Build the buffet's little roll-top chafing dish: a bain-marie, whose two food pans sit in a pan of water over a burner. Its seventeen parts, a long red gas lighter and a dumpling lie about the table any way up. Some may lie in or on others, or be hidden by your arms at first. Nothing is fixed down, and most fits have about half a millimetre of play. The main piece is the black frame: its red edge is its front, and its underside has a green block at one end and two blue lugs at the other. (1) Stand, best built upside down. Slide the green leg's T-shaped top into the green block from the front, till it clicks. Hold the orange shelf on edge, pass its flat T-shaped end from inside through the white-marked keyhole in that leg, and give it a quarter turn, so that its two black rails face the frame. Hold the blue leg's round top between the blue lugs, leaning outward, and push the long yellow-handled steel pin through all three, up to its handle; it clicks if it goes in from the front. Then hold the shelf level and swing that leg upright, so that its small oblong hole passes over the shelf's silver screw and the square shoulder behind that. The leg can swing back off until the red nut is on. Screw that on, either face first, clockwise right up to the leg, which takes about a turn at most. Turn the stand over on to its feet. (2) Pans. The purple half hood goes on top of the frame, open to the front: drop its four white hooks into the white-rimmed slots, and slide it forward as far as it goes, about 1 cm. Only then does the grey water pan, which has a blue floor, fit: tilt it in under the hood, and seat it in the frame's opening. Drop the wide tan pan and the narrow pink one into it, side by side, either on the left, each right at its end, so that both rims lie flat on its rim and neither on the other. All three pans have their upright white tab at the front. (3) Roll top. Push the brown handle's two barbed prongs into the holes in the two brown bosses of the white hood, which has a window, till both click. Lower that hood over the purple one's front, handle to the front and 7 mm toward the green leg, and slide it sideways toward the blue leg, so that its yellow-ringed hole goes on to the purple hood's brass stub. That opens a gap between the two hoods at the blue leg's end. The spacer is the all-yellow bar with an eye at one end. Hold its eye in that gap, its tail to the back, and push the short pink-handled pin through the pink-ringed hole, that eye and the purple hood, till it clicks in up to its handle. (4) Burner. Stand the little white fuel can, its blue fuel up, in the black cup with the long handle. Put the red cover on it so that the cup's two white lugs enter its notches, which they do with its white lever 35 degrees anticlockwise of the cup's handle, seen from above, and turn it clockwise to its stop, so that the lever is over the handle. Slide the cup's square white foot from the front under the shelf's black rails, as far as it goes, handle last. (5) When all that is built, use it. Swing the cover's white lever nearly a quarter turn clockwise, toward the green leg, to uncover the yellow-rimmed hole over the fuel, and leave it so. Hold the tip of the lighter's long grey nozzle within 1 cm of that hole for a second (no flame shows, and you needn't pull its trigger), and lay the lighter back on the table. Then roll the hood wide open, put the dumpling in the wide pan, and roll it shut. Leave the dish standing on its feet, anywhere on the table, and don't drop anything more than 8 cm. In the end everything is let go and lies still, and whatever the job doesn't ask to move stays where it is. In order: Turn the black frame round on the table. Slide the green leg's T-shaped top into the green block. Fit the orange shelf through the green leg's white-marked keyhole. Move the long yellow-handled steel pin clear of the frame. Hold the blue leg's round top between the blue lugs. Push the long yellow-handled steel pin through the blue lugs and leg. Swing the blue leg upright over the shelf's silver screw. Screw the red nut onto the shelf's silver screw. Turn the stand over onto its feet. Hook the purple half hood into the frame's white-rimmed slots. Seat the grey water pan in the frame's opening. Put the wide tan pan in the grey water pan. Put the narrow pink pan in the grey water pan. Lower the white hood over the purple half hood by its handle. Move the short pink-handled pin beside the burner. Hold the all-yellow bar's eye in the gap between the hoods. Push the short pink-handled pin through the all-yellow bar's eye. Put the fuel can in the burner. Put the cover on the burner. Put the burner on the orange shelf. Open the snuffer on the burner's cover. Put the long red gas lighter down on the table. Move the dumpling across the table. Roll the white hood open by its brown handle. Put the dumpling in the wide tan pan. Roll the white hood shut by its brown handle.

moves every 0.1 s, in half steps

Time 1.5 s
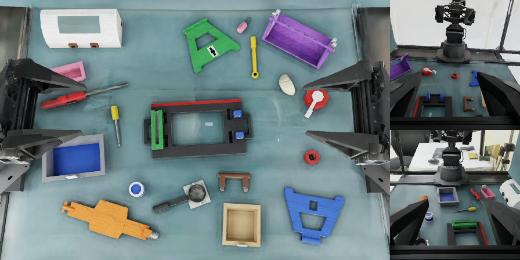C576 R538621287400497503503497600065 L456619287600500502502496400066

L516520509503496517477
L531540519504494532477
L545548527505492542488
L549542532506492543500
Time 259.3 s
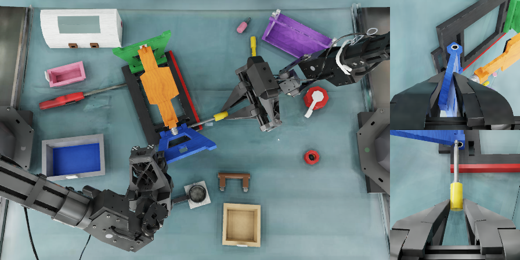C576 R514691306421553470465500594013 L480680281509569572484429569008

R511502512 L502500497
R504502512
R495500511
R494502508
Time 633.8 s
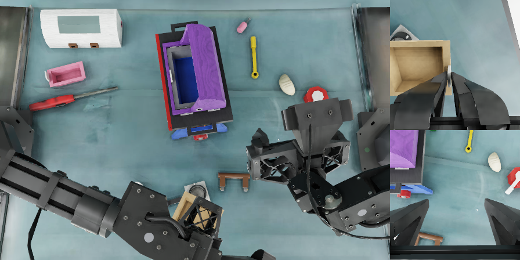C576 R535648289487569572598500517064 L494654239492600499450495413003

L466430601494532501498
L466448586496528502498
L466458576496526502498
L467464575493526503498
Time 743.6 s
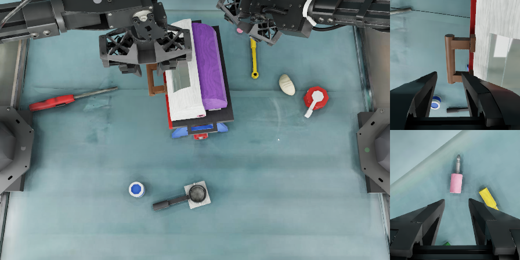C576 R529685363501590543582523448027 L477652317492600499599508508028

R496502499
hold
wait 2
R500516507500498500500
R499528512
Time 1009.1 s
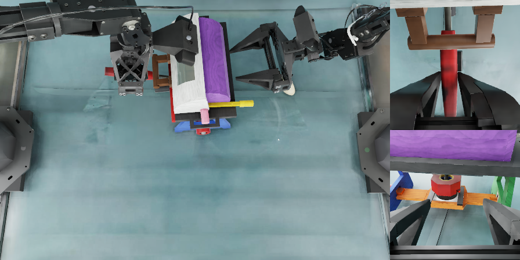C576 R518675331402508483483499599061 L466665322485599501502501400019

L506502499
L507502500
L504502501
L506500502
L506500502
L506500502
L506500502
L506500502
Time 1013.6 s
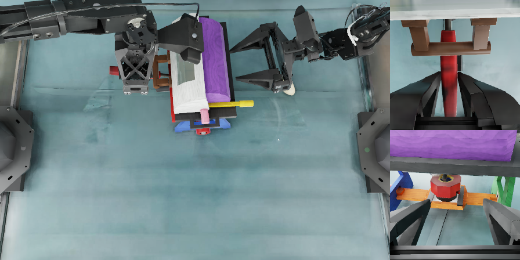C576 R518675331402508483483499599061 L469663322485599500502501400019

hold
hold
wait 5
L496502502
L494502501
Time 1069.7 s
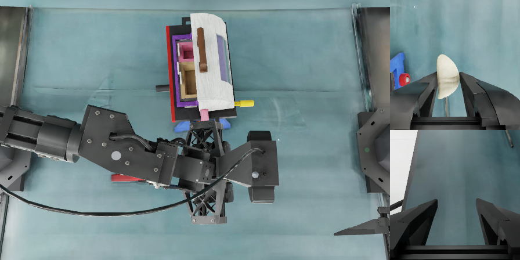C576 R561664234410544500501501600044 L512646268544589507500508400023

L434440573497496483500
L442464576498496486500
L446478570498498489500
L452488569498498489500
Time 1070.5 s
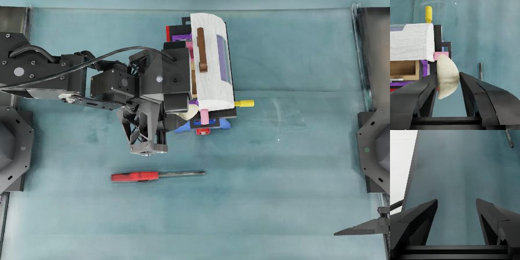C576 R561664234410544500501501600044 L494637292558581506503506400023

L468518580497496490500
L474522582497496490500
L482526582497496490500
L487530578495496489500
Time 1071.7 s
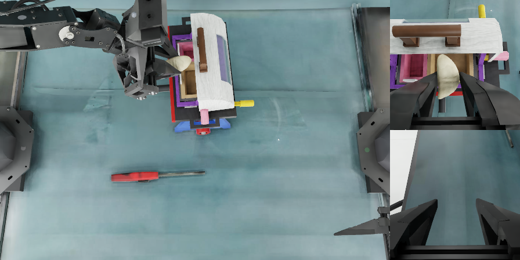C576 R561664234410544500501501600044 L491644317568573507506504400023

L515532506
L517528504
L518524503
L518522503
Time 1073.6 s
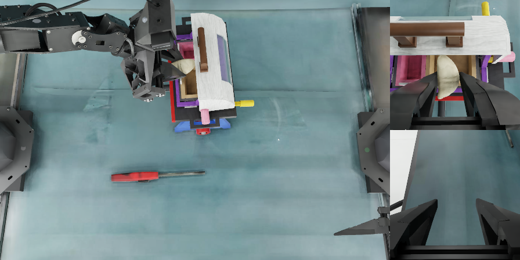C576 R561664234410544500501501600044 L494649317567574507507503400023

L511504498496500499500
L516512499
L519520501
L523524502
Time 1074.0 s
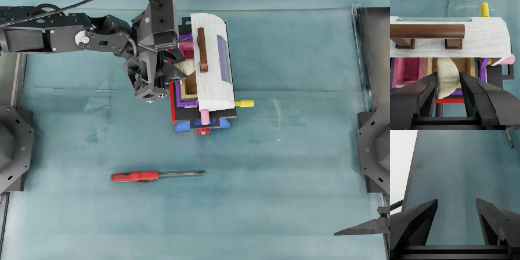C576 R561664234410544500501501600044 L495650317567574506507502400023

L525524503
L526524501499500502500
L525524503
L525524503
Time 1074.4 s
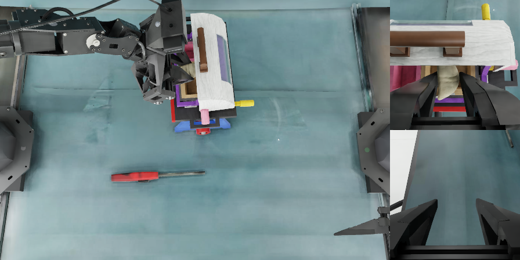C576 R561664234410544500501501600044 L498653317566575506507502400022

L523526502
L519518501
L518518503500500503500
L517520504
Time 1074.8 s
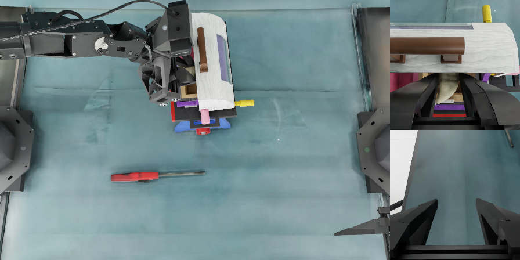C576 R561664234410544500501501600044 L500655317566575506507502400021

L518522503
L518522503
L517522504
L516522501
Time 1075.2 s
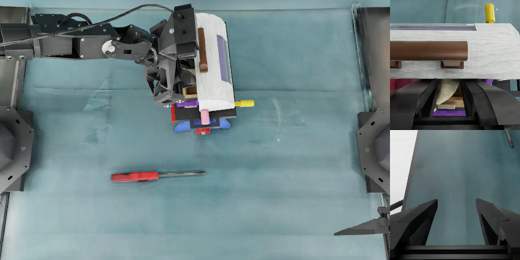C576 R561664234410544500501501600044 L501658317565576506507502400021

L513514502
L512510501
L509506501
L509504501
L509504501
L509504501
L509504501
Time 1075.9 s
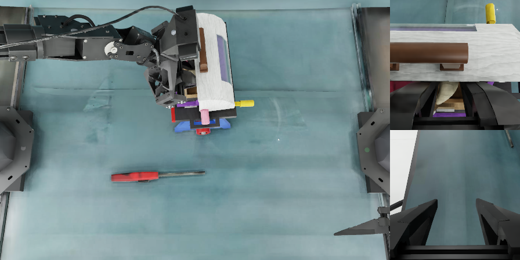C576 R561664234410544500501501600044 L502659317565575506507502400021

L509504501
L506506502
L504504501
hold
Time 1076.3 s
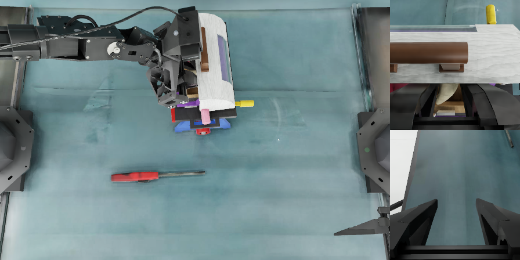C576 R561664234410544500501501600044 L502659317565575506507502400021

hold
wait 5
L499500502502500501500
L499500502504502501500
L498506503
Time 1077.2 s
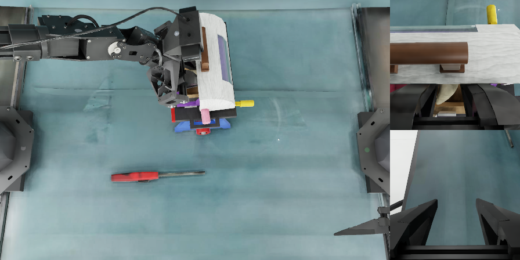C576 R561664234410544500501501600044 L503659318565575506506503400021

L499510502
L497514500
L496518499
L494514498
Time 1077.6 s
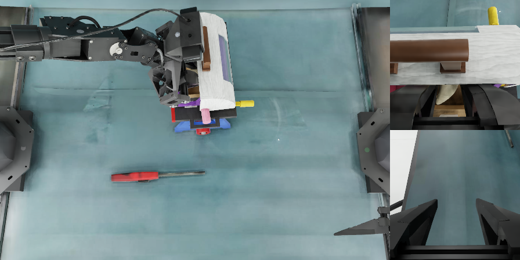C576 R561664234410544500501501600044 L504660318566575507506504400021

L492512497
L491512499
L491512499
L491512499
L491512496
L491512496
L492510497
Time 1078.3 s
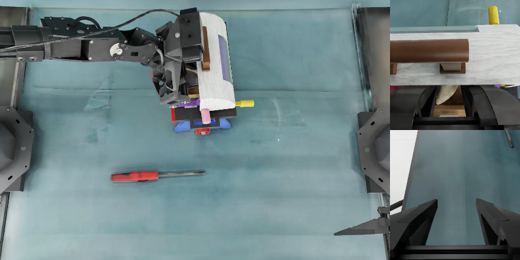C576 R561664234410544500501501600044 L503660318566575507506504400021

L492510497
L492510497
L492510497
L492510497
L492510497
L494506498
L497504498
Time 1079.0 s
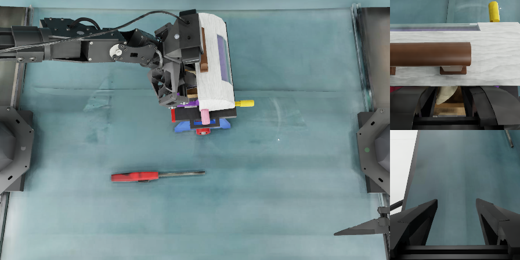C576 R561664234410544500501501600044 L503661318565575507506504400021

hold
hold
hold
L498502499499500502514
L497502500499500502512
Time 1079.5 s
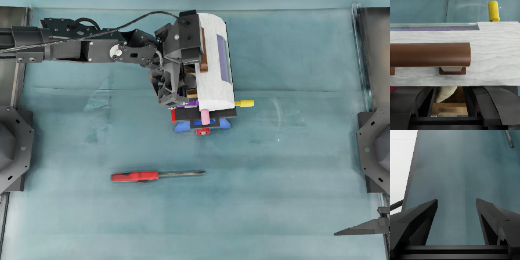C576 R561664234410544500501501600044 L503661318565575507506504400029

L498502499500500500507
hold
hold
hold
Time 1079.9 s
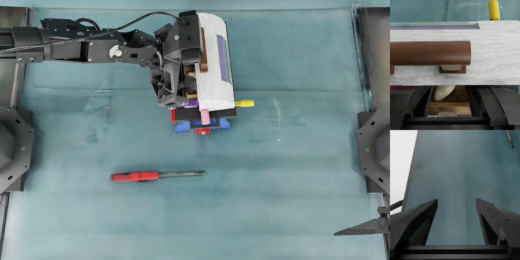C576 R561664234410544500501501600044 L503662318565575507506504400032

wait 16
L487480498
L471464499
L460450499
L456448501
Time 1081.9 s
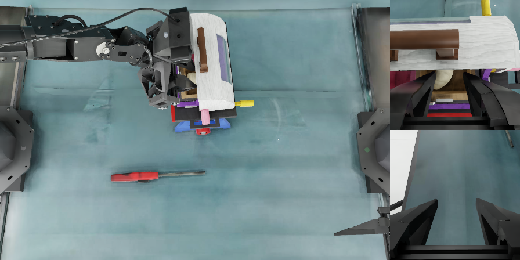C576 R561664234410544500501501600044 L498656316565575506505504400032

L455450505
L455452505
L455452505
L453454504
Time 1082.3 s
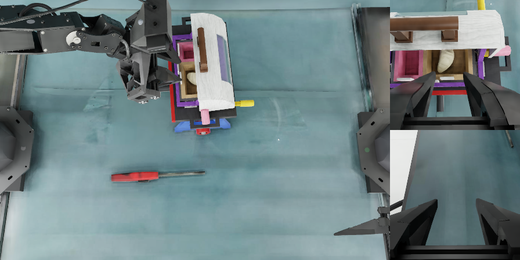C576 R561664234410544500501501600044 L491647316566575506505504400032

L468472504
L484490506
L494502505
L495502507
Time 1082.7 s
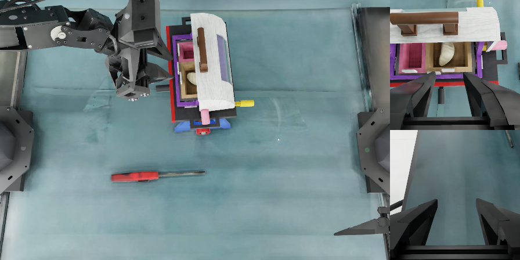C576 R561664234410544500501501600044 L488645316566575506505504400032

L498500506
L499502504
L499502504
L499502504
L499502504
L499502504
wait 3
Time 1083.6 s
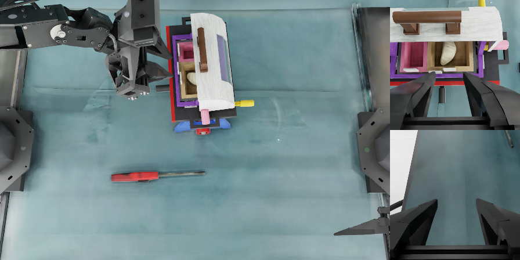C576 R561664234410544500501501600044 L488645316566575507506504400032

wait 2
L502492501488488506500
L502484504479476512500
L510476507478470514500
L513474506478470514500
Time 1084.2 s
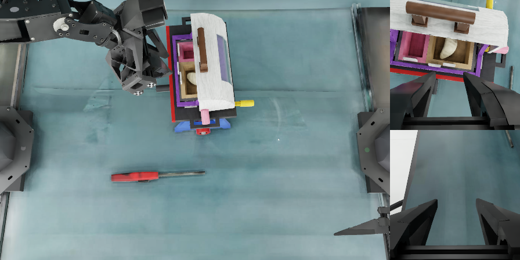C576 R561664234410544500501501600044 L487644317560580506520493402032

L514472505478470514500
L515472503477472516500
L517472504475472514500
L515472506476472513500
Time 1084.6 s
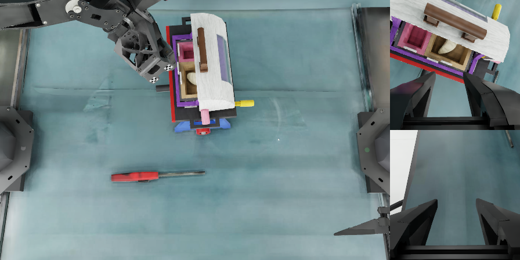C576 R561664234410544500501501600044 L488640318549587503543479412032

L516474509476470513500
L516474511476470513500
L517474514476468513500
L515474513475468514500
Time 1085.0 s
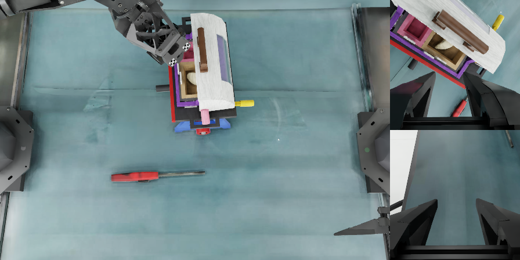C576 R561664234410544500501501600044 L490637319541591498560471426032

L515476513475468514500
L515476513475470514500
L517476514476470513500
L519478515476470513500
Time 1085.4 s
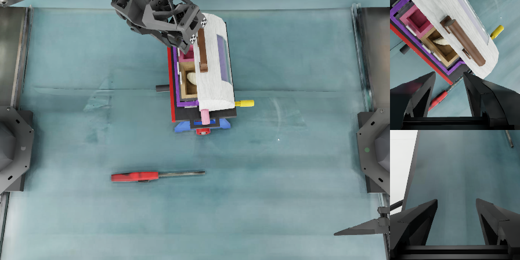C576 R561664234410544500501501600044 L492634322533594490577467446032

L520478514476468513500
L520480514474468513500
L519480515475470512500
L520482514475470512500
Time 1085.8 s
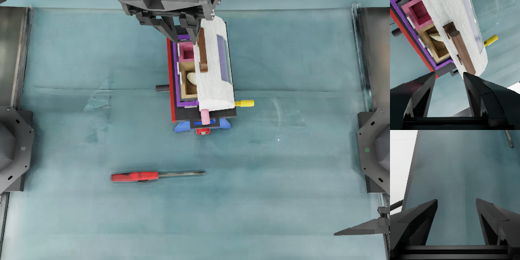C576 R561664234410544500501501600044 L495633324526594479591469472032

L513486509485482507500
L513488506487484505500
L515488503485480507500
L514488505485480507500
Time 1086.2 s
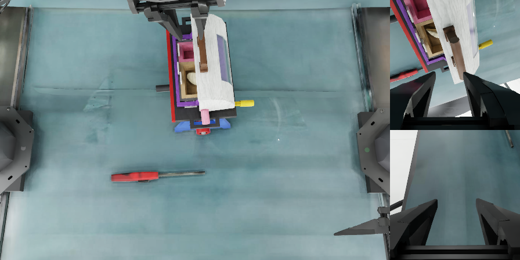C576 R561664234410544500501501600044 L497632326523593473595472488032

L515494503484482509500
L515496503483480507500
L514496500484480506500
L509492501490488503500
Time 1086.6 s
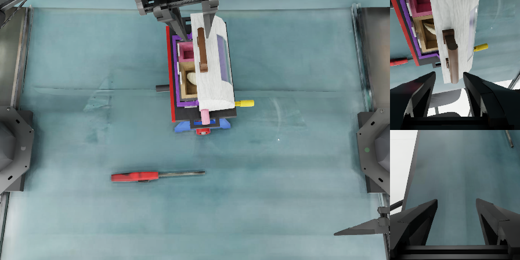C576 R561664234410544500501501600044 L500634326522592466597478503032

L504490501
L501488498
L501486498
L501488498
L501486498
L501488498
L503488500
L503486500
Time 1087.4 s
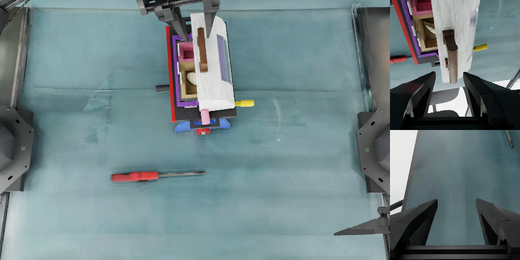C576 R561664234410544500501501600044 L500634326521591465598479504032

L501488498
L501488498
L501488498
L503488500
L501488498
L503498495
L509508491
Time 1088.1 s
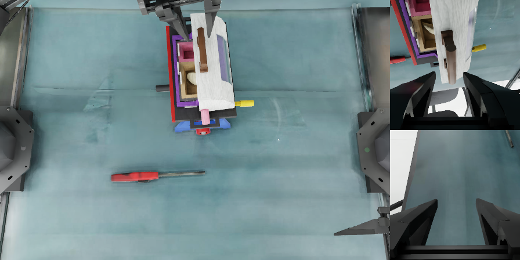C576 R561664234410544500501501600044 L500634326522591466597478505032

L506514487
L506516485
L507514483
L504504483
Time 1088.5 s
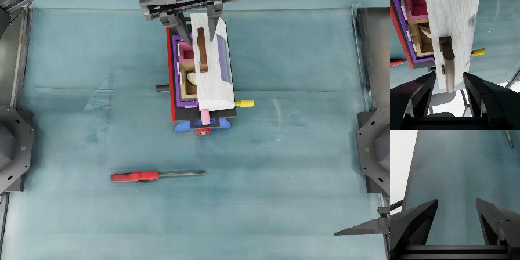C576 R561664234410544500501501600044 L501637326523591466597478506032

L503504485
L503508485
L506508485
L506506485
